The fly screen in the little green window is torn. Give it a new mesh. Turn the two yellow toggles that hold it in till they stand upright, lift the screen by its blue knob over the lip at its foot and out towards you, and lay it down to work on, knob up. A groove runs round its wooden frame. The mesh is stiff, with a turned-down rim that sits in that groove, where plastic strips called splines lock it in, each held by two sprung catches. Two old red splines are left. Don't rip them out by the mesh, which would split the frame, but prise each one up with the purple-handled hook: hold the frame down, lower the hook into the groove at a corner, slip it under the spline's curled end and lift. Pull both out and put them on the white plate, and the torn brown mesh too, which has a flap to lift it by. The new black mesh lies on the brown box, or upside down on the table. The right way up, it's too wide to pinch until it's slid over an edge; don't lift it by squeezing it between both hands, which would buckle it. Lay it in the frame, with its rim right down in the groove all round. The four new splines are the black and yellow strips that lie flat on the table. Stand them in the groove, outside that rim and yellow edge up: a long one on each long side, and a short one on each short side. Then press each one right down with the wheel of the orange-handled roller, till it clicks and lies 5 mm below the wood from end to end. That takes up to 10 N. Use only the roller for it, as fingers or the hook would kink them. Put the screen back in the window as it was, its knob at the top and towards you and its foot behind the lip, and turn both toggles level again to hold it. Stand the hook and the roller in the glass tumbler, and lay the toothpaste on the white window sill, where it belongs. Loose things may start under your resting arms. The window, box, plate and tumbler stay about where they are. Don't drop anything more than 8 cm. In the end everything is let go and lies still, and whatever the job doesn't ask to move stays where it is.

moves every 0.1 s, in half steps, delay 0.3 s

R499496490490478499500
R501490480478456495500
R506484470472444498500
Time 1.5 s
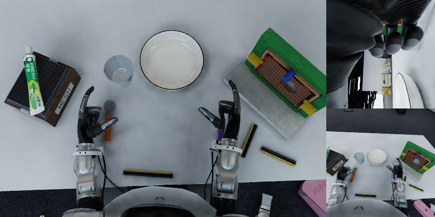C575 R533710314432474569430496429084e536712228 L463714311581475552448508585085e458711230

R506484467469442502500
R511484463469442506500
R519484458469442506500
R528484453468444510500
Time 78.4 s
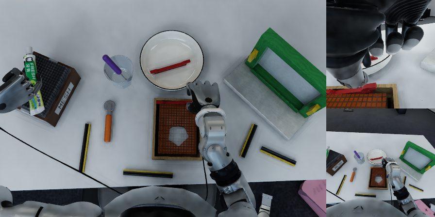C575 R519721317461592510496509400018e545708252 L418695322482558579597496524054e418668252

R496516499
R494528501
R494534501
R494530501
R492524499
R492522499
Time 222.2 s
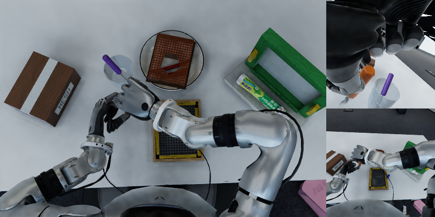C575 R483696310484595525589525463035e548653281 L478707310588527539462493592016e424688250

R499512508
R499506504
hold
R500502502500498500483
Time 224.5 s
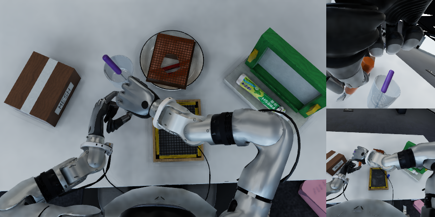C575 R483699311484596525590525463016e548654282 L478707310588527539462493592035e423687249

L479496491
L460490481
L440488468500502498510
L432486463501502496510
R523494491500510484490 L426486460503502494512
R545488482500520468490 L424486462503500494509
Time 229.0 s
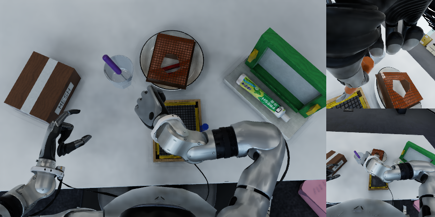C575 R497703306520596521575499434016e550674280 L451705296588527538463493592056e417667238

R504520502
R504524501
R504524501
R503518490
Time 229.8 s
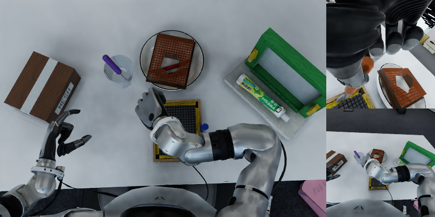C575 R497707305519596521572501431016e549677280 L451705296588527538463493592056e417667238

R505512462
R503506476
R503506478
R503508478
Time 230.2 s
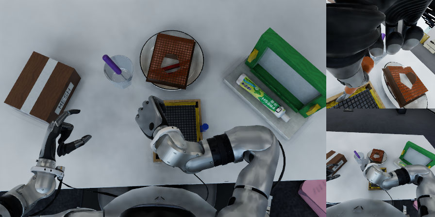C575 R497708300520596520572500431016e549679280 L451705296588527538463493592056e417667238

R503508478
R503508478
R505508478
R505508476
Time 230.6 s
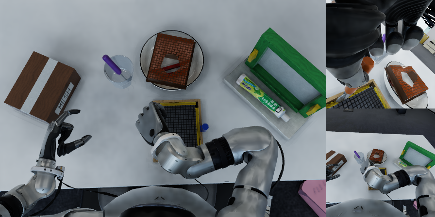C575 R497708297520596521572500431016e548680279 L451705296588527538463493592056e417667238

R505508480
R504508486
R503508492
R503508492
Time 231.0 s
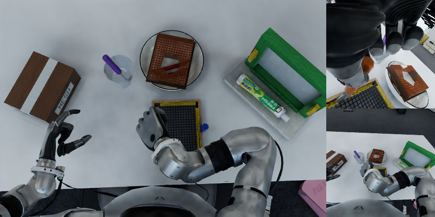C575 R498708294519596521572501431016e548680279 L451705296588527538463493592056e417667238

R503508492
R503508494
R503508494
R502508496
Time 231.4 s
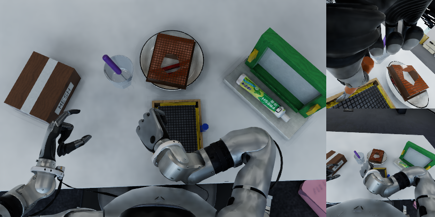C575 R498708294519596521572501431016e548681279 L451705296588527538463493592056e417667238

R502508496e498494504
R502508496e498494504
R502508496
R502506496
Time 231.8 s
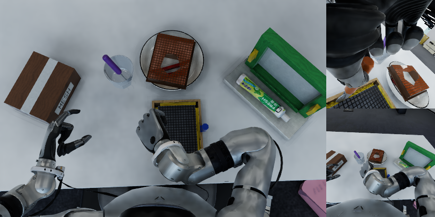C575 R497708294519596521572501431016e548680279 L451705296588527538463493592056e417667238

R502506496
R502506496
R499490496
R497474496
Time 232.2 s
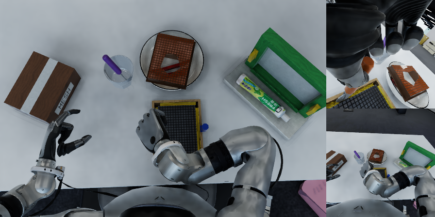C575 R497708294519596521572501431016e547679280 L451705296588527538463493592056e417667238

R505462509
R513456524500502502490
R538468531498502502490
R554480533496502501490
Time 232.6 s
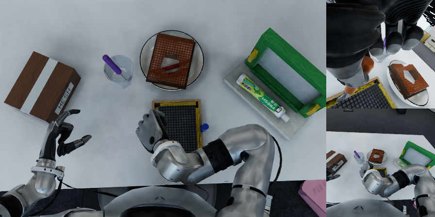C575 R498705294521596519572498430016e549677280 L451705296588527538463493592056e417667238

R545490526
R539492523
R547492528498498504490
R545492526
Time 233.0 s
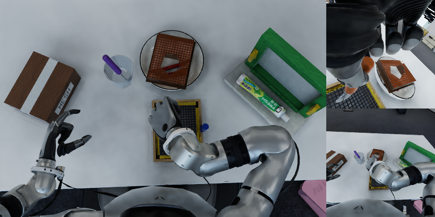C575 R508702299523596515569495427016e557671277 L451705296588527538463493592056e417667238

R534492520498498504490
R529492522
R533492522500500502490
R526492519
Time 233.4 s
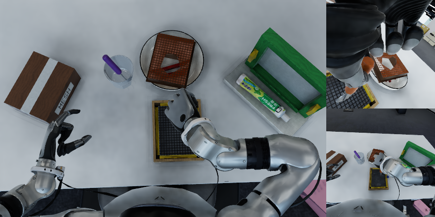C575 R515702303522597514569494428016e566668270 L451705296588527538463493592056e417667238

R520492517500500502490
R512492514
R509496511
R509498511
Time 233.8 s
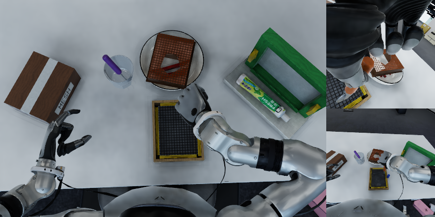C575 R521702306523597512569493428016e570665266 L451705296588527538463493592056e417667238

R510502513502502502490
R512502514
R513504512
R511502509
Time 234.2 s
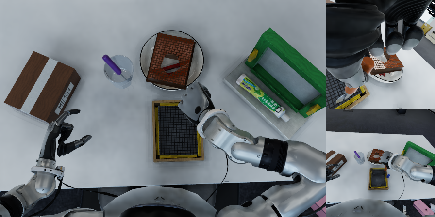C575 R523703306522597511569493428016e571665265 L451705296588527538463493592056e417667238

R505498507
R503494506
R501494506
R501494506
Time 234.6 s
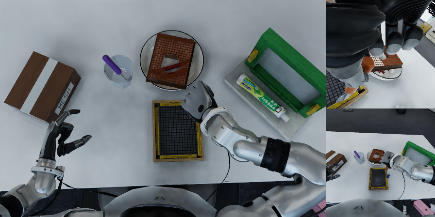C575 R524704307522597511569492428016e571665264 L451705296588527538463493592056e417667238

R501494506
R501494506
R499494504
R499496504
R500496502
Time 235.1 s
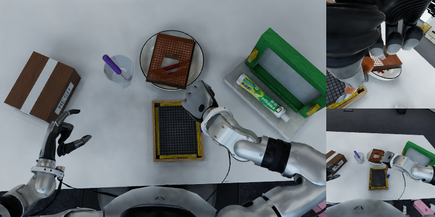C575 R524704307522597511569493428016e571665264 L451705296588527538463493592056e417667238

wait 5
R500504500
R500506500
R500512500
R500518500
R502524500
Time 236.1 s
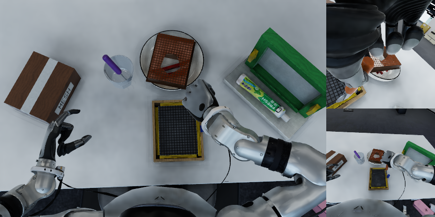C575 R524703308521597512569494428016e571665264 L451705296588527538463493592056e417667238

R504526501
R503524494
R502518488
R501514474
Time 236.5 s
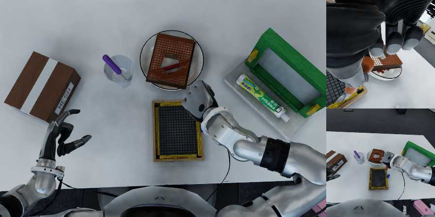C575 R525706308521597512569494427016e571666264 L451705296588527538463493592056e417667238

R501514464
R501514458494500497490
R501516458492500497490
R500516466492498497490
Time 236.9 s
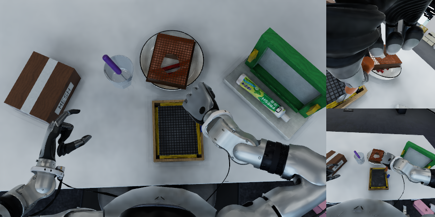C575 R525707307520597515568497427016e572667263 L451705296588527538463493592056e417667238

R504514472
R503514474494500497490
R504514472494500497490
R503512474
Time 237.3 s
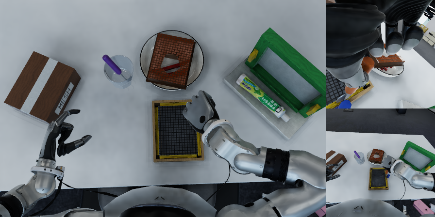C575 R525707302521597514568496427016e573667261 L451705296588527538463493592056e417667238

R503508476
R503508476
R503508480
R502508486
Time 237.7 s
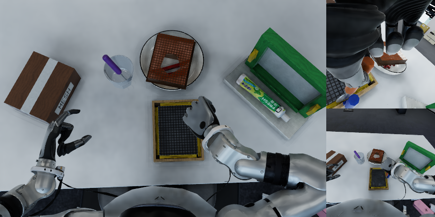C575 R525708299521597513568495427016e573668260 L451705296588527538463493592056e417667238

R503508490e503512494
R503508492
R501508492
R501508492
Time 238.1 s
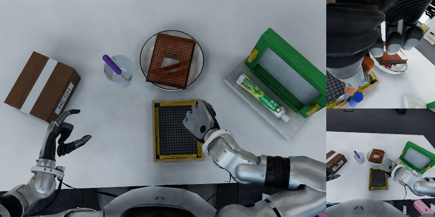C575 R525708297521597513568495427016e574668259 L451705296588527538463493592056e417667238

R503508494
R501508494
R501506494
R501490494
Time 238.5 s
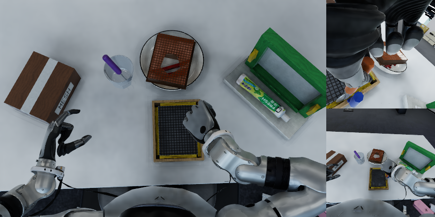C575 R525708297521597514568495427016e574669259 L451705296588527538463493592056e417667238

R499474494
R488460498502496500490
R473452503508492503490
R467458508524474501490
R466462514536460501490
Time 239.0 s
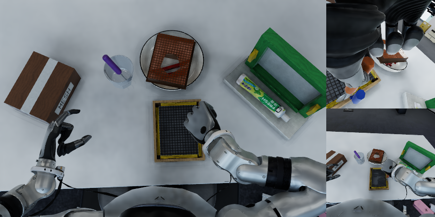C575 R525705296523597511568492427016e574667259 L451705296588527538463493592056e417667238

R467466518547448498490
R466470514547444496490
R467476506541440493490
R467478502537436493490
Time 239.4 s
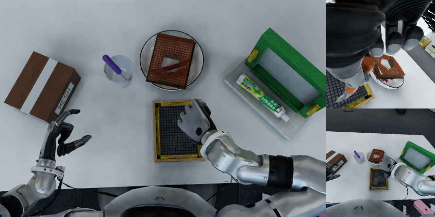C575 R520699298519593532581503442016e574665258 L451705296588527538463493592057e417667238

R469486494530434490490
R471490488526432487490
R476498479516432486490
R483502476510432483490
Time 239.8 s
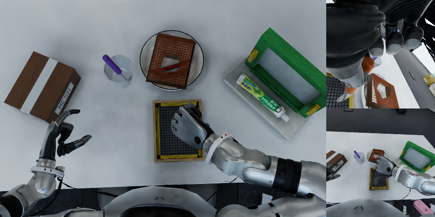C575 R515696299506582556597509477016e576662255 L451705296588527538463493592057e417667238

R490508468498432482490
R496512465491434479490
R507516461480438479490
R514516455475440479490
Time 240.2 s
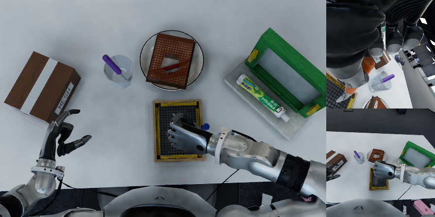C575 R511696294488579561598500519016e576659254 L451705296588527538463493592057e417667238

R524516453462446479490
R529514449454452478490
R525520461462468483490
R517526474473480490490
